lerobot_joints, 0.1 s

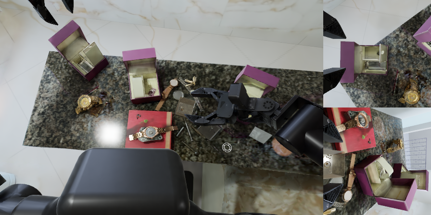R joints 81 -92 -59 -129 -57 4 32, 338 -120 79, 17 85 -51, 98 -21 -2, 76. L joints -127 40 -124 -64 26 -20 -91, 546 304 234, 0 1 -100, -80 60 1, 55. Camera 113 -52 761, 29 4 -96, 9 -100 -1
{"right_j1.pos": 80.7, "right_j2.pos": -92.0, "right_j3.pos": -58.5, "right_j4.pos": -129.4, "right_j5.pos": -56.6, "right_j6.pos": 3.8, "right_j7.pos": 32.1, "right_grip.pos": 74, "left_j1.pos": -127.1, "left_j2.pos": 40.3, "left_j3.pos": -123.9, "left_j4.pos": -63.8, "left_j5.pos": 26.3, "left_j6.pos": -20.1, "left_j7.pos": -90.6, "left_grip.pos": 54}

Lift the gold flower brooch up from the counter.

{"right_j1.pos": 77.3, "right_j2.pos": -89.2, "right_j3.pos": -61.6, "right_j4.pos": -132.4, "right_j5.pos": -59.0, "right_j6.pos": 8.3, "right_j7.pos": 34.2, "right_grip.pos": 62, "left_j1.pos": -127.1, "left_j2.pos": 40.3, "left_j3.pos": -123.9, "left_j4.pos": -63.8, "left_j5.pos": 26.3, "left_j6.pos": -20.1, "left_j7.pos": -90.6, "left_grip.pos": 54}
